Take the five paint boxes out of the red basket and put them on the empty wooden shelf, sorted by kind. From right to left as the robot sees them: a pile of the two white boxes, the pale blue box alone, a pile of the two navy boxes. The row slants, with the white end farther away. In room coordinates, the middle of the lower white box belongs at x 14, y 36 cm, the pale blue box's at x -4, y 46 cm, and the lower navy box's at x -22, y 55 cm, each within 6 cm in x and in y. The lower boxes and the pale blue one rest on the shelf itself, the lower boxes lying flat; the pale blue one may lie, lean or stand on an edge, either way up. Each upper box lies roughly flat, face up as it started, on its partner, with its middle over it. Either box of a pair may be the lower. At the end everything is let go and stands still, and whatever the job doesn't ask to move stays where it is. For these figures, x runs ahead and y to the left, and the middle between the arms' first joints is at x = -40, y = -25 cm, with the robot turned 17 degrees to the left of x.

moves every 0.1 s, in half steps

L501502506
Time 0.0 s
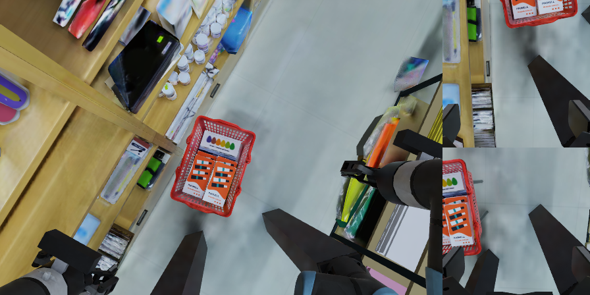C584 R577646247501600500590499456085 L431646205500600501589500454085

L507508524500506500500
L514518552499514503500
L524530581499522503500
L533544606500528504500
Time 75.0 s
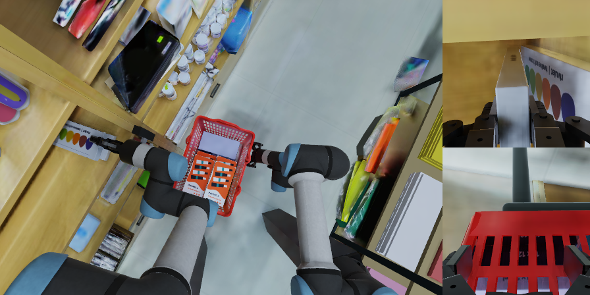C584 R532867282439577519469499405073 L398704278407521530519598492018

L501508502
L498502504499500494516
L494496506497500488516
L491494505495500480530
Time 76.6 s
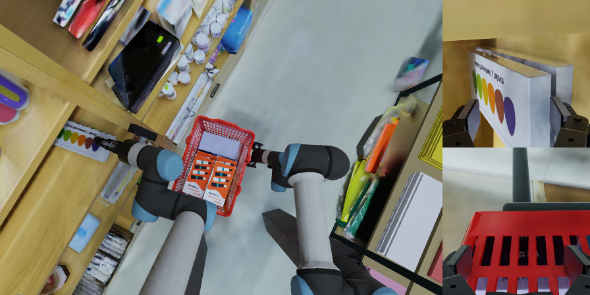C584 R532867282439577519469499405073 L404707276417549527546587484055

L520492495
L524492493
L527492491
L526486490
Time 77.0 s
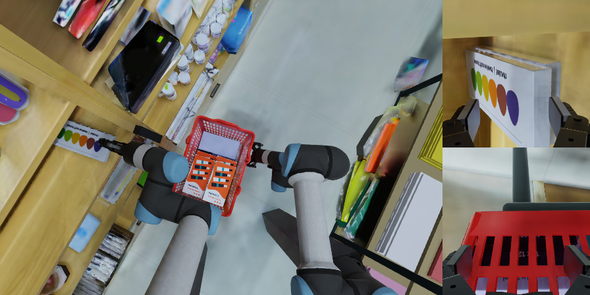C584 R532867282439577519469499405073 L408707275417549527546587484055

L525480491
L522476490501500502495
L522476490501500502495
L521478488500500500493
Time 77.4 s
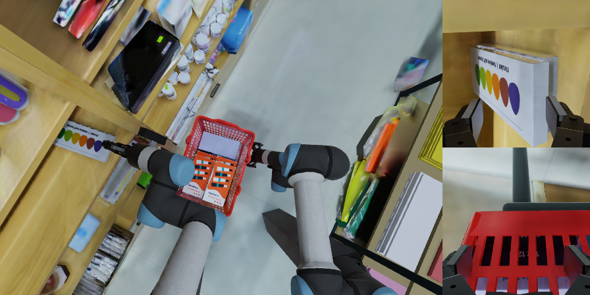C584 R532867282439577519469499405073 L411704273417548527545588484050

L522478490
L522478490502500499495
L522478490
L521478488502500499495
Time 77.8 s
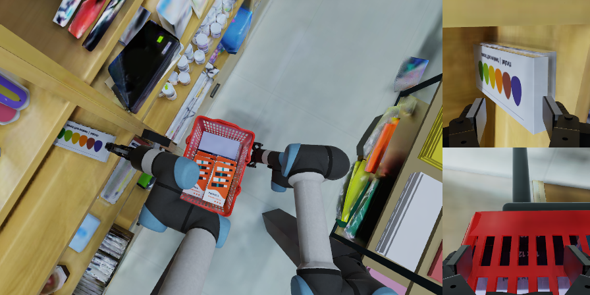C584 R532867282439577519469499405073 L415701271417548527546588484046

L521478488
L514484492
L507490496
L502496499
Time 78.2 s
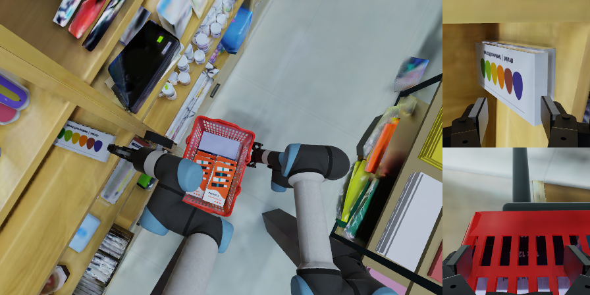C584 R532867282439577519469499405073 L417699269417548527546588484043

L500496500
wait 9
L504504502498500501500
L510514506493502500500
L520530511486506496500
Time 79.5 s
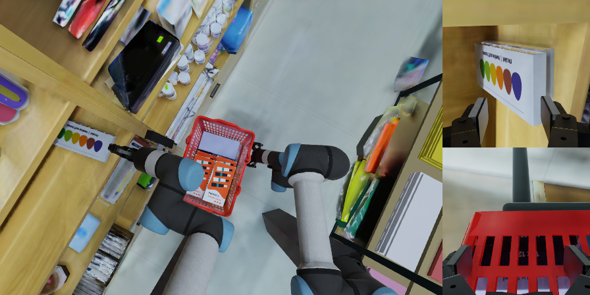C584 R532867282439577519469499405073 L418700270417549527546587482043

L532548516477512492500
L544564521470516492500
L556578525464520489500
L567590528460524486500
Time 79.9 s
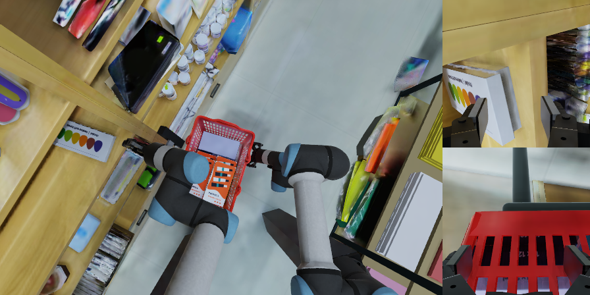C584 R532867282439577519469499405073 L426711273423559525548579462043

L577602530456530484500
L583610528454536485500
L589616527453540483500
L597620525452542481500
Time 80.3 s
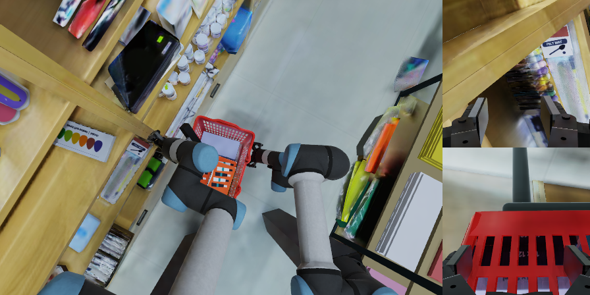C584 R532867282439577519469499405073 L441730278436573521544558431043

L603624522453546479500
L605626518455550478500
L605624514458552478500
L606622508459552477500
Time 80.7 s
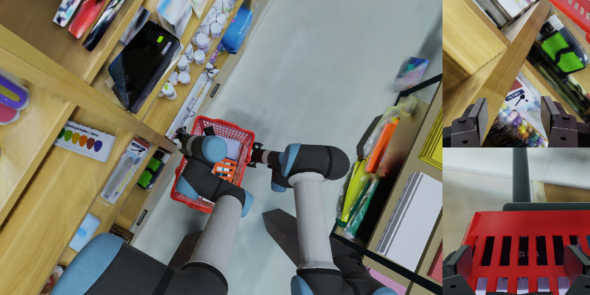C584 R532867282439577519469499405073 L460752281453587516525530408043

L604616505464552477500
L599610500468552477500
L593602497472550479500
L585592495476546479500
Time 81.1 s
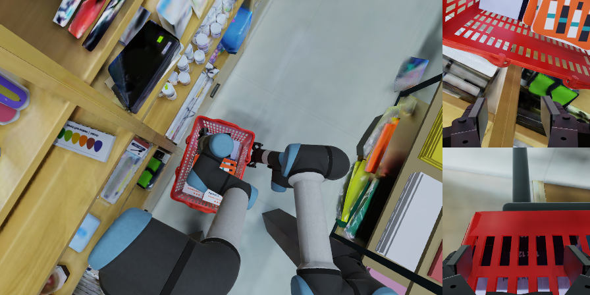C584 R532867282439577519469499405073 L477771281470595510497509401043

L575582494480542481500
L565570493484538484500
L553558492488532486500
L540544493491522489500
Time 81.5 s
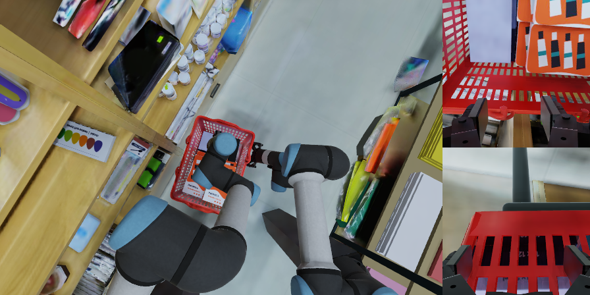C584 R532867282439577519469499405073 L488782280482598506475501403043

L525530495494514494500
L511516498497506499500
L503508498
L502506499
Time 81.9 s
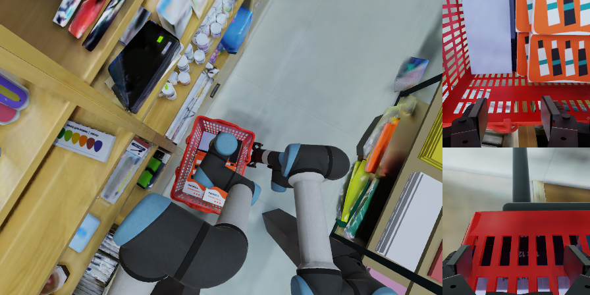C584 R532867282439577519469499405073 L490784280484599505471500404043

L501506497
L500506500
L499506498
L500506500
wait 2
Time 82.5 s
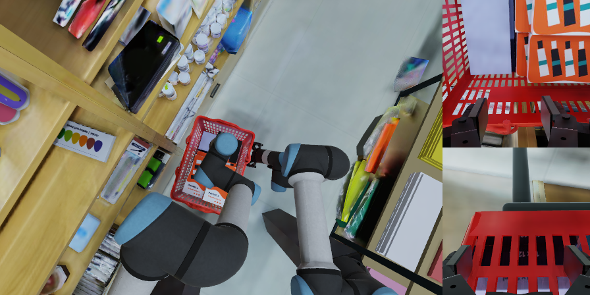C584 R532867282439577519469499405073 L490785280484599505471500404043

hold
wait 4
L500508507
L498536524
L491578549
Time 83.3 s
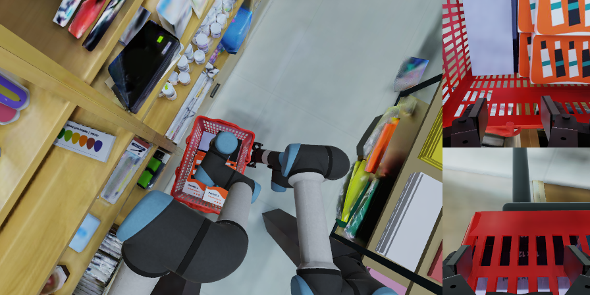C584 R532867282439577519469499405073 L491789282484599505471500404043

L482620568
L470652577501500502500
L457674573
L445688561500500504500
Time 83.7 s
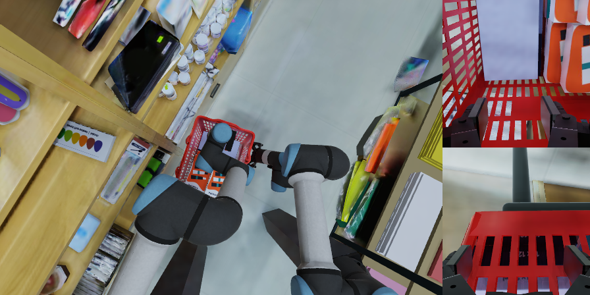C584 R532867282439577519469499405073 L485816295483598506471501404043

L436686546
L435674531
L437652515501500502500
L447618505
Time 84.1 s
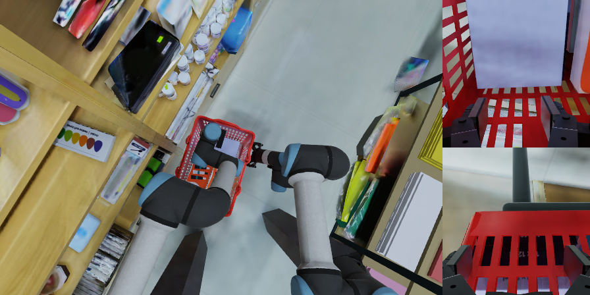C584 R532867282439577519469499405073 L475846301481598506471500404043

L464574498
L481532499
L493508500
hold
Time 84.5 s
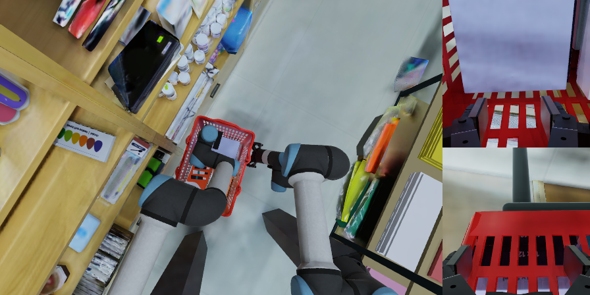C584 R532867282439577519469499405073 L472853301481598506470500404043

hold
hold
hold
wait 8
L500508500
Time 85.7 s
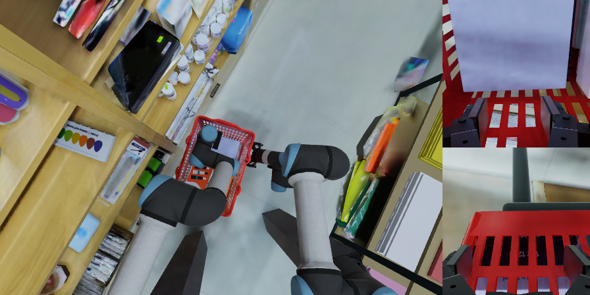C584 R532867282439577519469499405073 L471853301481598506471500404043

L500516500
L499522503
L499522503
L499524503
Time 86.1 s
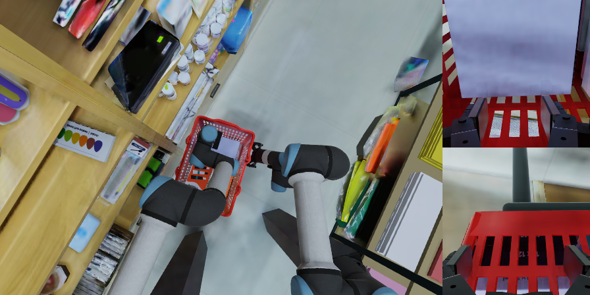C584 R532867282439577519469499405073 L471857301481598506471500404043

L499524503
L501524502
L502522499
L502516496
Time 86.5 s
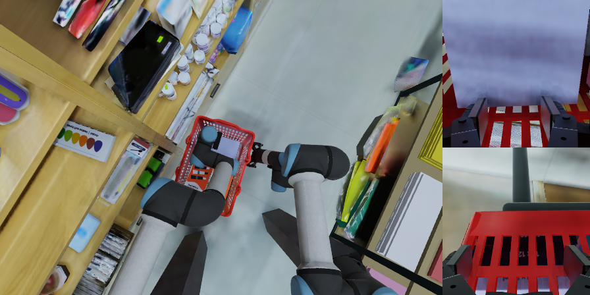C584 R532867282439577519469499405073 L471861301481598506471500404043

L502508496
L504504495
L504504495
L505506493
L504506491499500498500
L504506491
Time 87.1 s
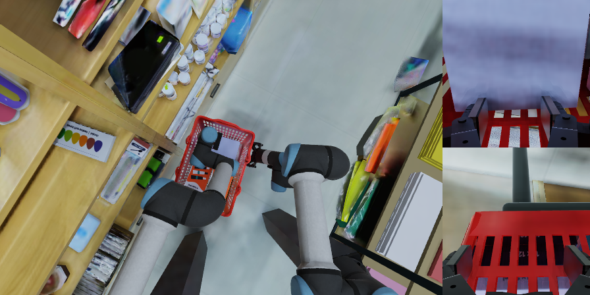C584 R532867282439577519469499405073 L471862301482598506471501404043

L503506489
L507506489498500497500
L514506488
L518504487497500495500
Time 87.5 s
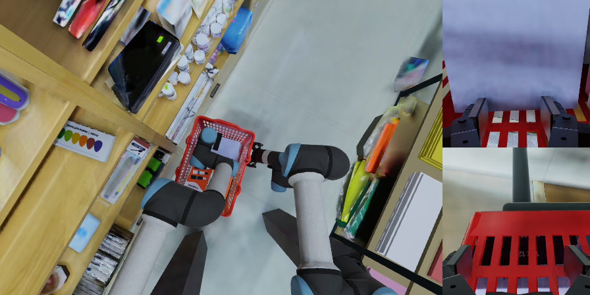C584 R532867282439577519469499405073 L472862300483598506471501404043

L519504489497500495500
L519504489496500493500
L519504489497500495500
L519504489497500495500
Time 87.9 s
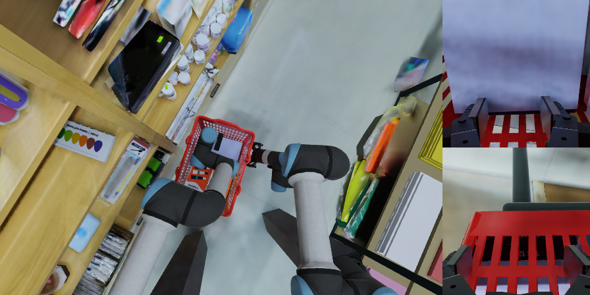C584 R532867282439577519469499405073 L475863299486599505471501404043

L521502488497500495500
L524502489496500493500
L524502489496500493500
L522502490497500495500
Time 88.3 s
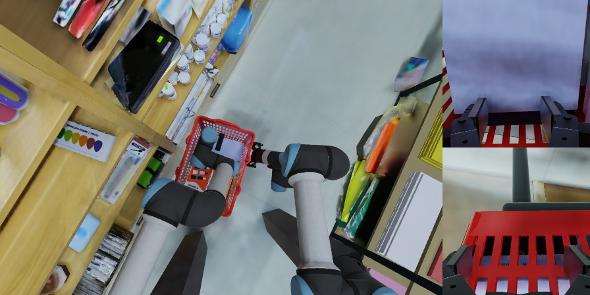C584 R532867282439577519469499405073 L477863298490599503471500404043

L521504488497500495500
L524502489497500495500
L525502488498502492500
L520496495
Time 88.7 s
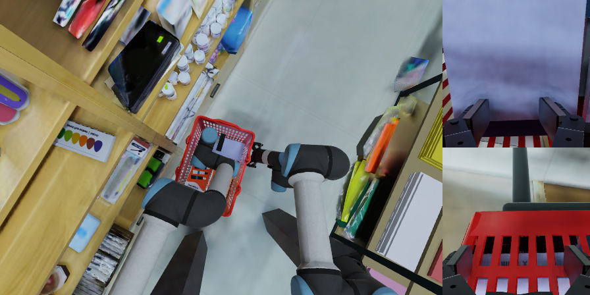C584 R532867282439577519469499405073 L480863297493600503471501404043

L515486505
L503480510499500503500
L493476511502500508500
L484476509503500510500
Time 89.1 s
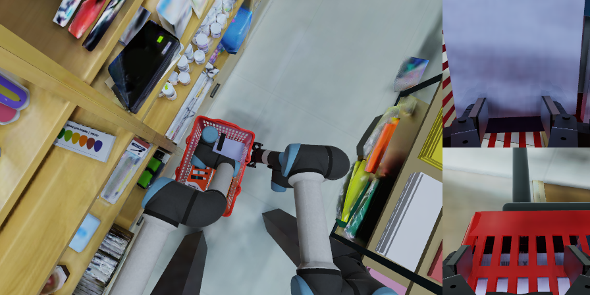C584 R532867282439577519469499405073 L479861298491600502471500404043

L483474510503500510500
L484472512503500510500
L482472513504500511500
L482472513506500510500
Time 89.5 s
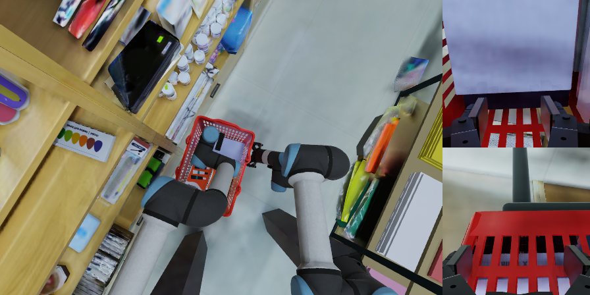C584 R532867282439577519469499405073 L475858299484599504471499404043

L482474513505500509500
L490478510503500505500
L498486508
L504490507
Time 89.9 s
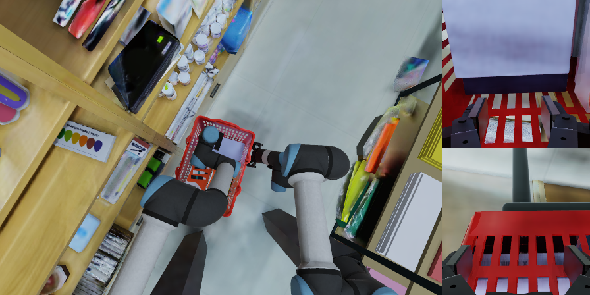C584 R532867282439577519469499405073 L473856299481598505471499404043

L504492507
L504492507
L504490507
L503492505
L504496502
hold
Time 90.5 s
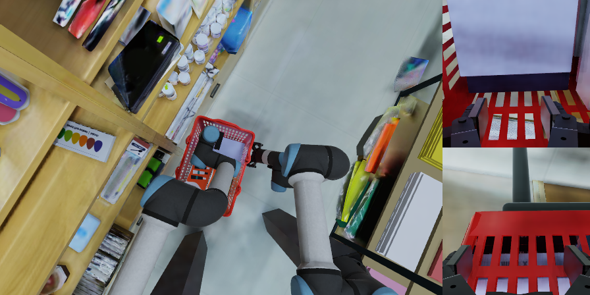C584 R532867282439577519469499405073 L473855300481598506471500404043

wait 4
L500506500
L499514498
L499522498
L499526494
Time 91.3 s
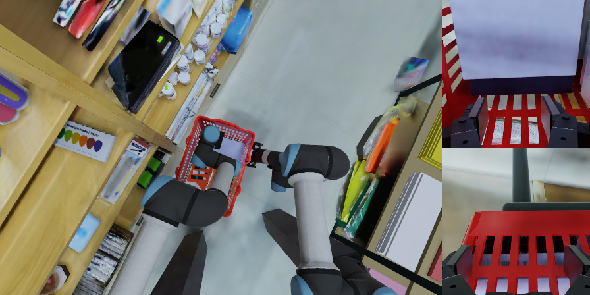C584 R532867282439577519469499405073 L474856301481598506471500404043

L498528492
L496528489
L497528490
L497528490
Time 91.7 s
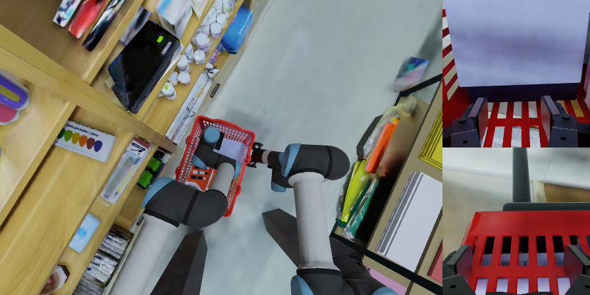C584 R532867282439577519469499405073 L474860301481598506471501404043

L498528492
L497528490
L497526490
L497528490
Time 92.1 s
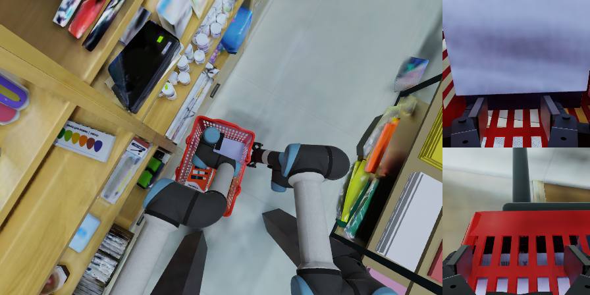C584 R532867282439577519469499405073 L474863301481598506471501404043

L497528490
L497528490
L497520490497504495500
L499516491494508490500
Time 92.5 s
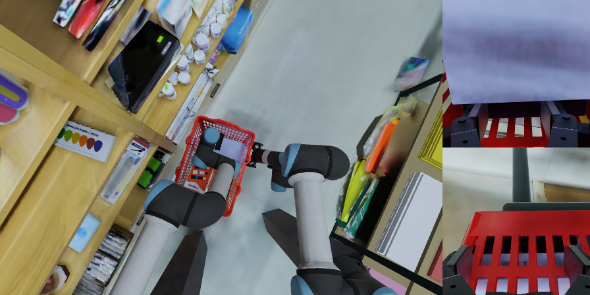C584 R532867282439577519469499405073 L474866301483598506470501405043

L500510488495508491500
L500510488495504496500
L500510488
L503510489
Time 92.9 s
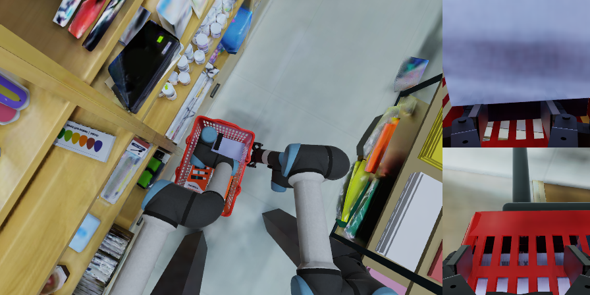C584 R532867282439577519469499405073 L474866301486599505468501405043

L503506489500500500500
L502502487502502499500
L506490490509504495500
L509482492516506491500
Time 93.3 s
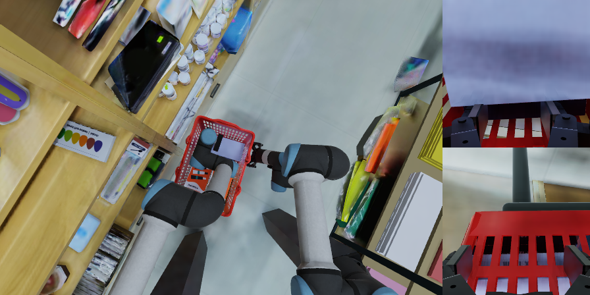C584 R532867282439577519469499405073 L474864300487599510467505406043

L511474496523510487500
L511474498524512486500
L511472498528514484505
L511472498531512482505
